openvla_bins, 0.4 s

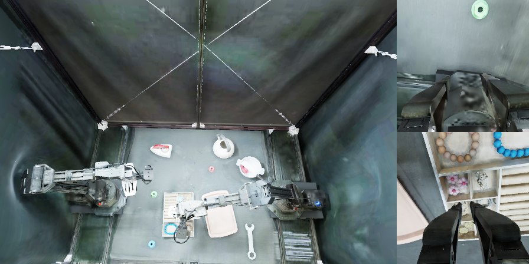R -60 408 1132, 1 43 90, -100 -8 5, 9. L -324 260 1114, -2 44 90, 20 88 -43, 40. Camera 1251, 2 -44 -90

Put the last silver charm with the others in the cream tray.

211 110 128 128 166 205 37 128 128 128 128 128 128 165
